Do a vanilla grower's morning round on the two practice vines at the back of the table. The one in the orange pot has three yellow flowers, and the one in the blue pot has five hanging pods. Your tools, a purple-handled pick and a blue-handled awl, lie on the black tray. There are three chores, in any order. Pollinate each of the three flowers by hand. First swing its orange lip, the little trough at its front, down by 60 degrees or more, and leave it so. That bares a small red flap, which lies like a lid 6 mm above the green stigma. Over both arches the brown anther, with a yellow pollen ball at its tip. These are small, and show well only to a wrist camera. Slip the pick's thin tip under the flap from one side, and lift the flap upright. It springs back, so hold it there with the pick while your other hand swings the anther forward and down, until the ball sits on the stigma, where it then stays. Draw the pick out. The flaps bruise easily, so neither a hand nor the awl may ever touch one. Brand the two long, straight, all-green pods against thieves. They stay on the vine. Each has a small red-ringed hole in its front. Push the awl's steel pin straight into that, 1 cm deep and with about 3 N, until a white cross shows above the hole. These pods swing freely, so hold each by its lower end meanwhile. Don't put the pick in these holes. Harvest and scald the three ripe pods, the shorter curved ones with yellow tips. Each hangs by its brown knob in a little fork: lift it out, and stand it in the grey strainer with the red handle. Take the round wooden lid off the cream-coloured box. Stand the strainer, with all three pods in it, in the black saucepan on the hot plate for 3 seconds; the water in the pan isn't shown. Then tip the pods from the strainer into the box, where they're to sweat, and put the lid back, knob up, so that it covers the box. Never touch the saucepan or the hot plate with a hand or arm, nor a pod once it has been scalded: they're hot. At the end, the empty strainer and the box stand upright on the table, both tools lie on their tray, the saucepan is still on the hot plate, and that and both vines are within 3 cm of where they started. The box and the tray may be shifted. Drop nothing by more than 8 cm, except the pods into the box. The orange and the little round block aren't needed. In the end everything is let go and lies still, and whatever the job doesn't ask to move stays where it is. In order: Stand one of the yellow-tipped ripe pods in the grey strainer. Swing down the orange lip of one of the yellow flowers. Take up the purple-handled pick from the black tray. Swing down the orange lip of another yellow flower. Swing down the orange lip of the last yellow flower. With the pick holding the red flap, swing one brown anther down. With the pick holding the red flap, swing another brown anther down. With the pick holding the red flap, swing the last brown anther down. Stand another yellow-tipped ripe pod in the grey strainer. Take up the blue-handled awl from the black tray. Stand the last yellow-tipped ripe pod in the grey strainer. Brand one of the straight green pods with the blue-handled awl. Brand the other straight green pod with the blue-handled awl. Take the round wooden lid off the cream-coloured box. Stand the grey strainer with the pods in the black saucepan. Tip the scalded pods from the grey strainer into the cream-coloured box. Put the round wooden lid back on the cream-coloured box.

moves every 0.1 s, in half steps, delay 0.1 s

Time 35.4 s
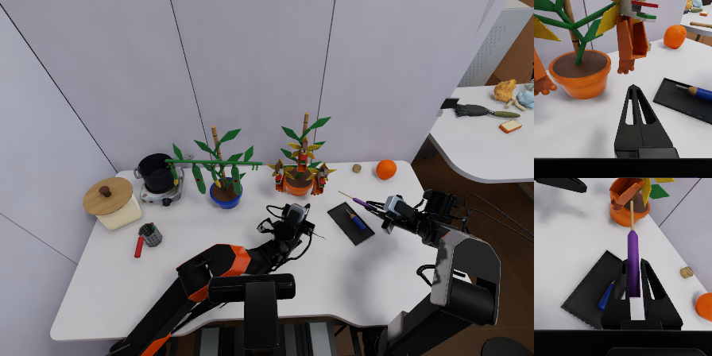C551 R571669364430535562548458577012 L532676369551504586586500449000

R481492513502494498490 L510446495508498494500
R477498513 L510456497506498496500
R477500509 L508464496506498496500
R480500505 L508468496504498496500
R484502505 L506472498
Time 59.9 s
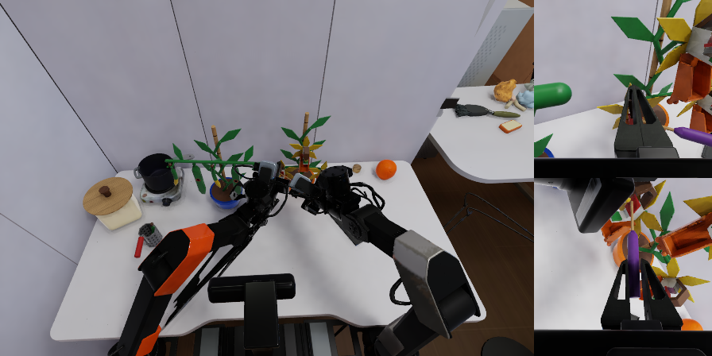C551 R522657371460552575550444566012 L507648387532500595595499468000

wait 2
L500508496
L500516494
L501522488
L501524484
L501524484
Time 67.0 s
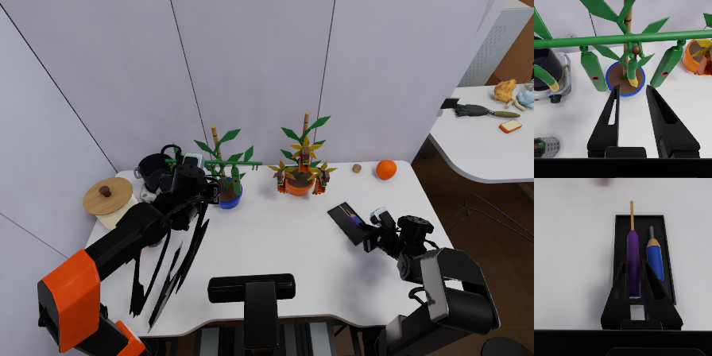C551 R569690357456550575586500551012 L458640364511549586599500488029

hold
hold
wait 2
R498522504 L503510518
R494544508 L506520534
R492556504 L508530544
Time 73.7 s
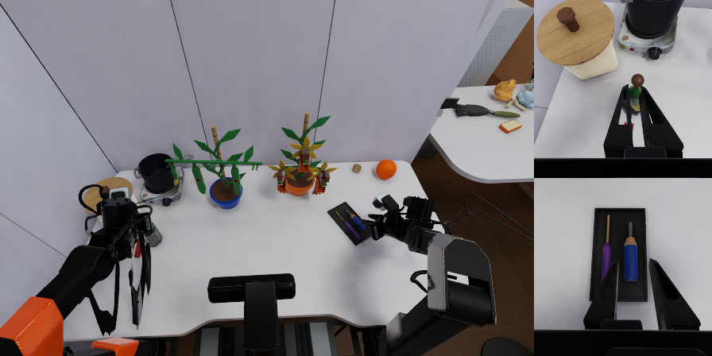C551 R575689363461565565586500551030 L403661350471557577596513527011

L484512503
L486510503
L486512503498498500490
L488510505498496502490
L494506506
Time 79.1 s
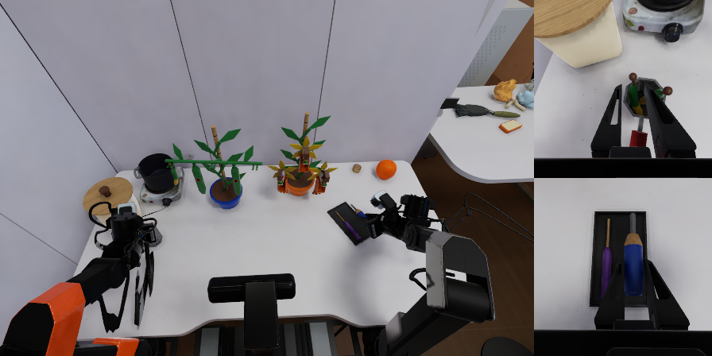C551 R574689364461565565586500551019 L399679351469558575595514529025

hold
L506460494
L511420487
L531392488508508496500
L547396484510516495500
L561412487510520493500
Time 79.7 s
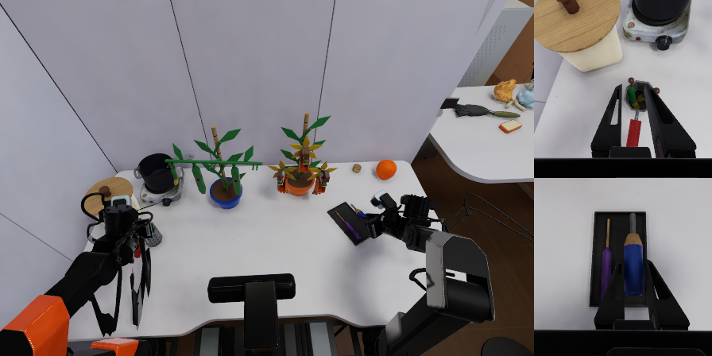C551 R574689364461565565586500551019 L403663348472558576596513526025

L567416492511522491500
L568426510510522493500
L567434526510522493500
L560450543508520492500
L551468553504518492500
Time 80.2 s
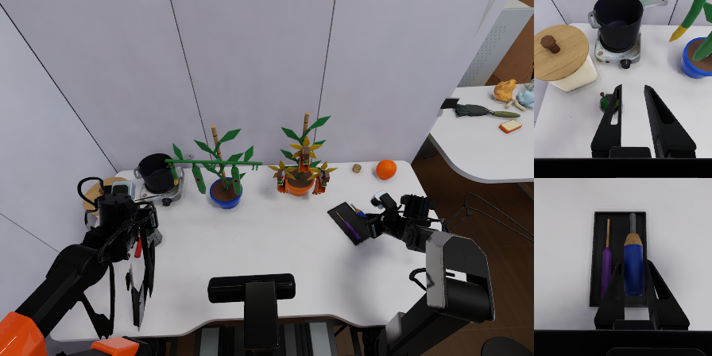C551 R574689364461565565586500551019 L416647350487552584599505512025

L541476550502514494500
L524486529502508498500
L521488525502508498505
L523490525502508498505
L521488527502508498500
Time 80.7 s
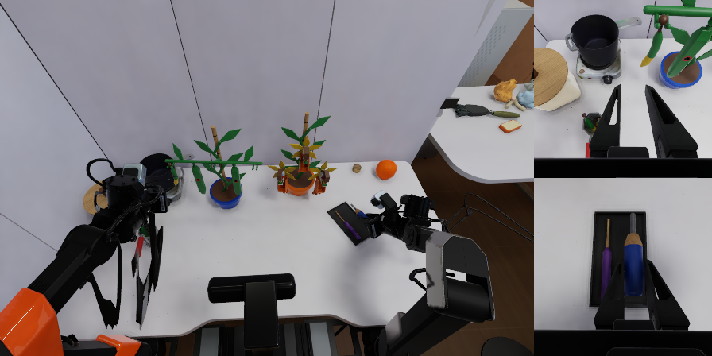C551 R574689364461565565586500551019 L423642358496551586600502503028

L519492525502508498500
L515492521502506498500
L513494517
L513494515502504498500
L513496515
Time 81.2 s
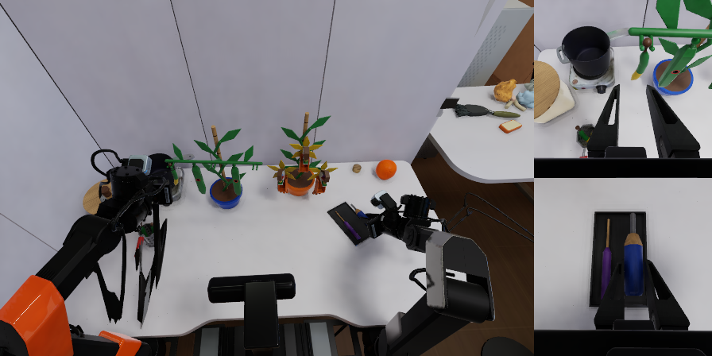C551 R574689364461565565586500551019 L427640363500549587600501499029

L513496515502506498500
L511496513502506498500
L508498508
L504498504
L504500502
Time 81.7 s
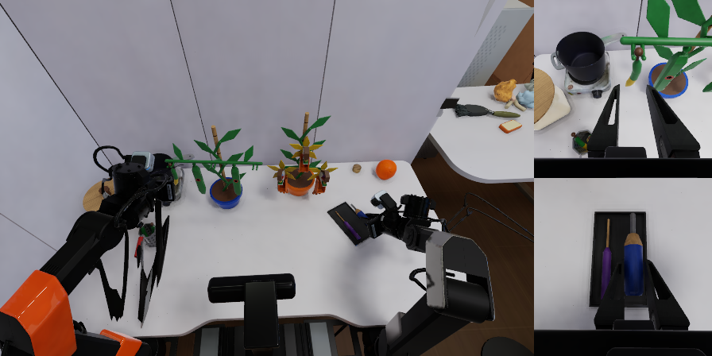C551 R574689364461565565586500551019 L428639365503548588600500497029

L504500502
L504500502
hold
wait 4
L503510518
L506520536
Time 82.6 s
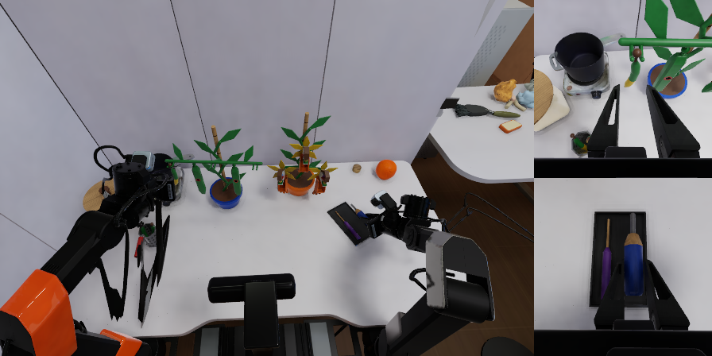C551 R574689364461565565586500551019 L429639366504547588600499496029

L506532542
L504532542
L500526532
L499522526
L497514514
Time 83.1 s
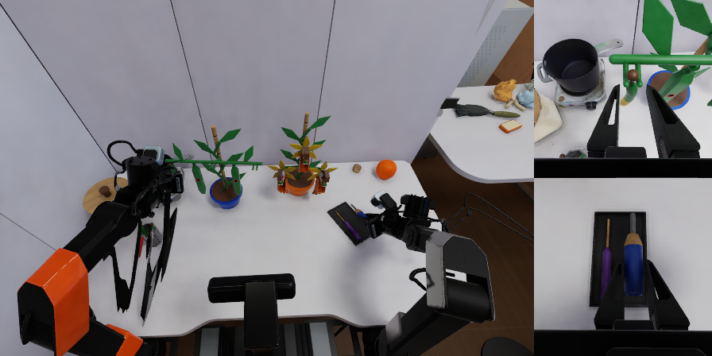C551 R574689364461565565586500551019 L431644375504547588600499496029

L498508504
L498506500498500500477
L498504500498500500477
L496504500498498500487
L498506498498498500494
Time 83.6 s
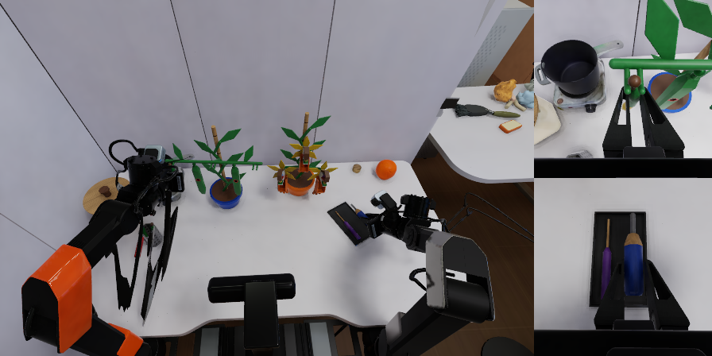C551 R574689364461565565586500551019 L431644376504547588600499496013

L498506498498500500495
L498504500498500500495
L498498500
L498492500
L498490494
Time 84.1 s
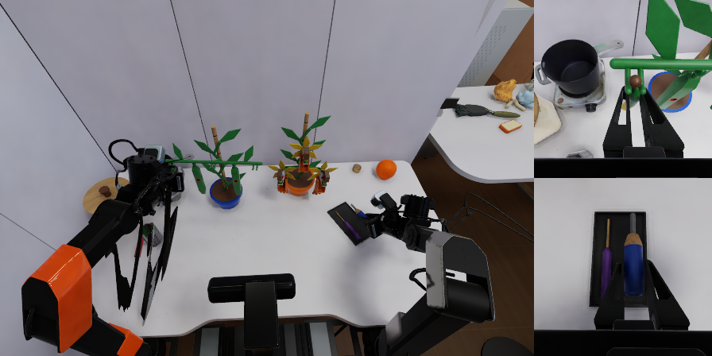C551 R574689364461565565586500551019 L431644376504548588600499496012

L498488492
L499486488
L499484484
L499484480
L499486480
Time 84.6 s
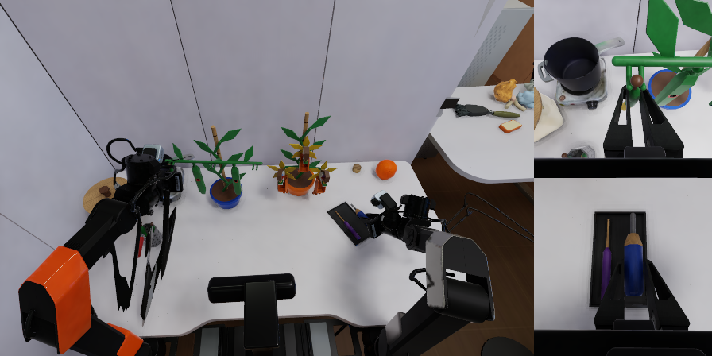C551 R574689364461565565586500551019 L430643374504549587600500496012

L499488482
L501488484
L501492490
L502496494
L502498498
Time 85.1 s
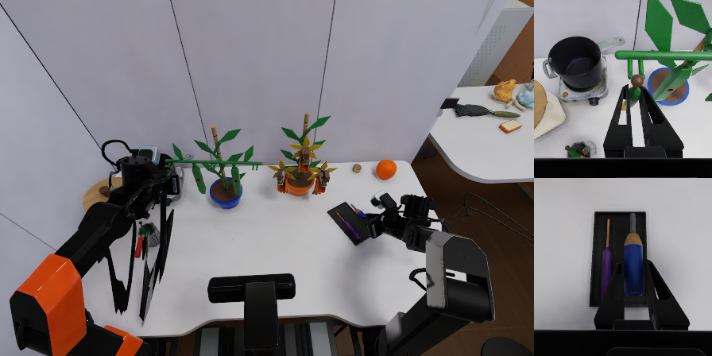C551 R574689364461565565586500551019 L430641371504549587600499496012

L502496498
L500496498
L500496498
L500496498
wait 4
L496504472
L489510441500496500490
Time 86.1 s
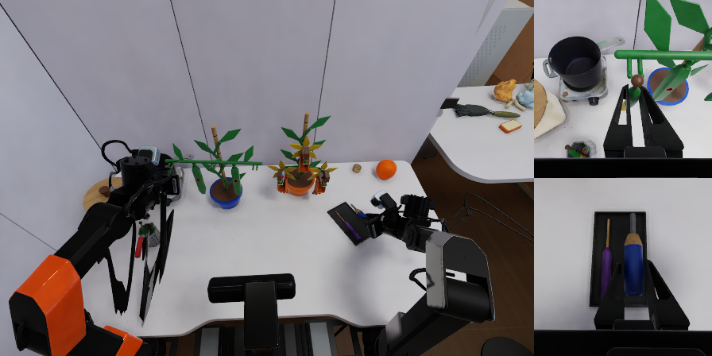C551 R574689364461565565586500551019 L430641370504549587600499496012

L488508427500496498490
L477522441498492494490
L462540454494486492490
L454550457492482494490
L469532474496488498490
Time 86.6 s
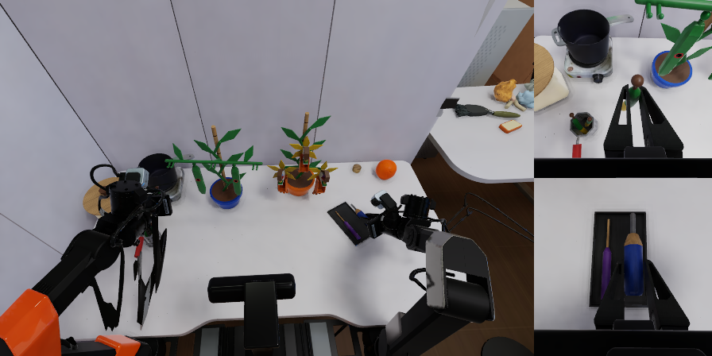C551 R574689364461565565586500551019 L425647356500551586600495504012

L465530482496488496490
L453538485496482492490
L447550481494480492490
L467534488496488494490
L470526496496490494490
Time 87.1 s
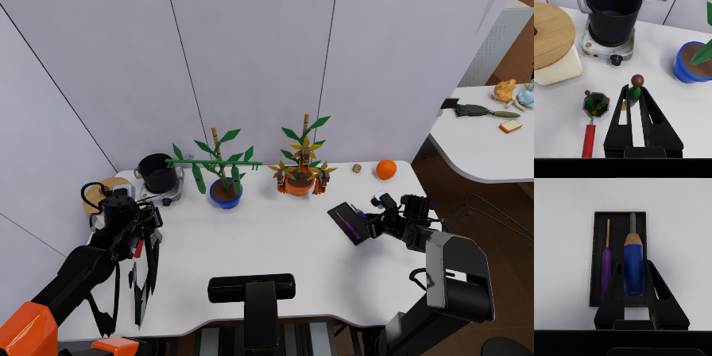C551 R574689364461565565586500551019 L414657351490555583598491518012

L470520504498490494490
L468522504496490496490
L476520505496494496490
L480518505498494496490
L484516503
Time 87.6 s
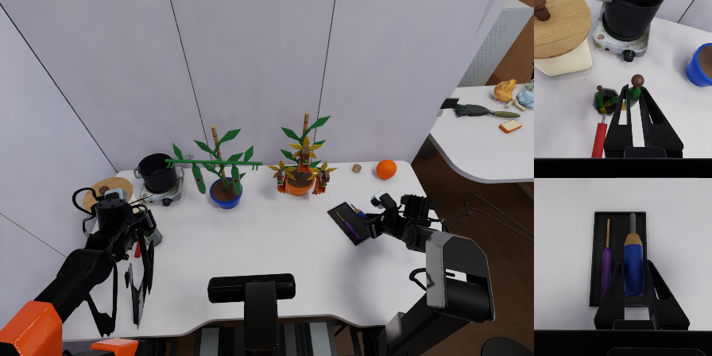C551 R574689364461565565586500551019 L408661352487556581596487525011

L486514503498496498490
L486512503
L486512503498496498490
L486512503498494498490
L492508504
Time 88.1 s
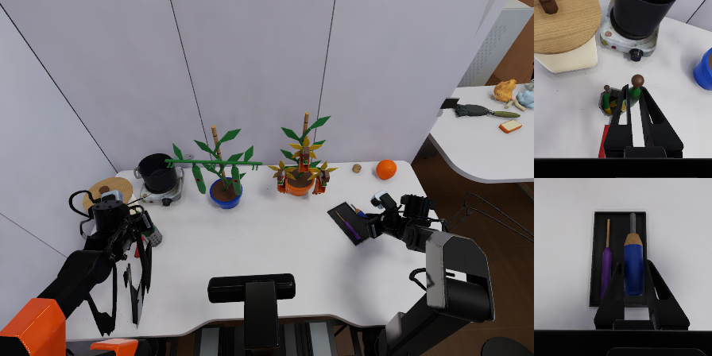C551 R574689364461565565586500551019 L405663352485557581595486528011

L496504504
L496502502
L496500502
hold
hold
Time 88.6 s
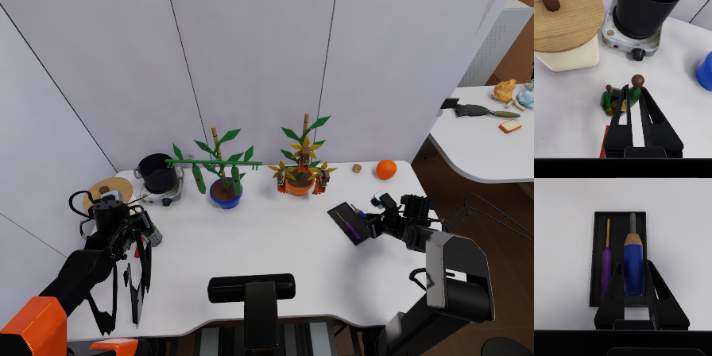C551 R574689364461565565586500551019 L405664352484558580595486529011

hold
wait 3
L502524500
L502542500
L500550498
L500542498
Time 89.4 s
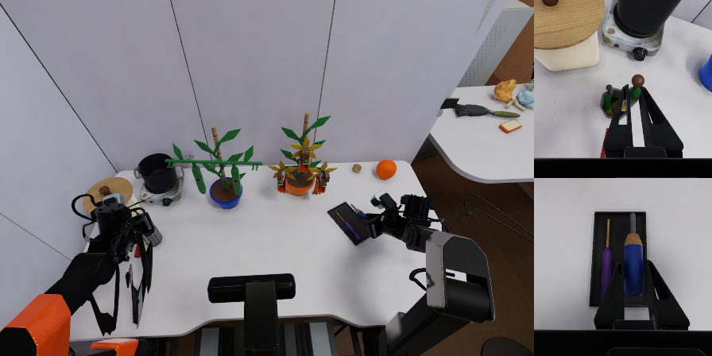C551 R574689364461565565586500551019 L404668353484557581595486529011

L500532498
L500530496
L500522498
L500518498
L500516500
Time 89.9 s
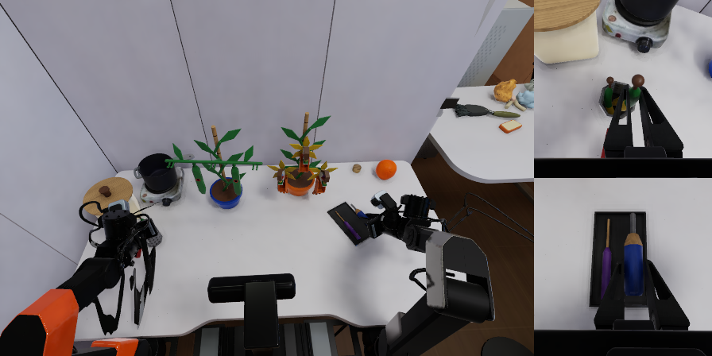C551 R574689364461565565586500551019 L404674353484557580595486529011

L500518498
L500520498
L500518498
L500514498
L500508498
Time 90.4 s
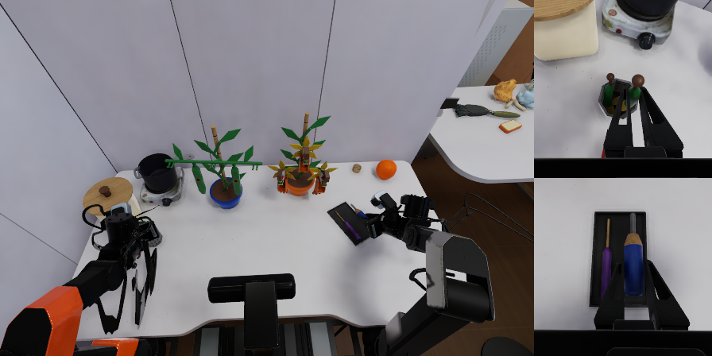C551 R574689364461565565586500551019 L404678353484558580595486529011

hold
L500502498500502500515
L500502498498500500515
L500500500500500500512
hold
